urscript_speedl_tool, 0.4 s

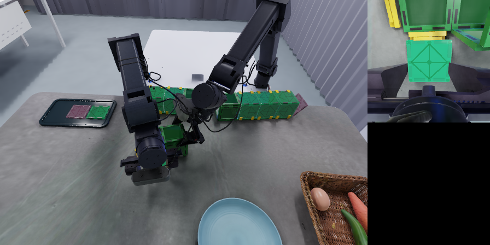R -79 535 289, 3 99 -12, 98 -1 20, 70. L -17 482 403, -65 74 -17, 22 -2 -97, 81. Camera 560, 1 73 69, 100 -1 0

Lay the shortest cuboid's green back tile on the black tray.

speedl(in_tool([-0.016, -0.036, -0.022, 0.00, -0.02, 0.11]), a=5) # right
rq_move(111) # right
speedl(in_tool([0.001, -0.003, 0.000, 0.02, 0.00, -0.01]), a=5) # left
rq_move(111) # left
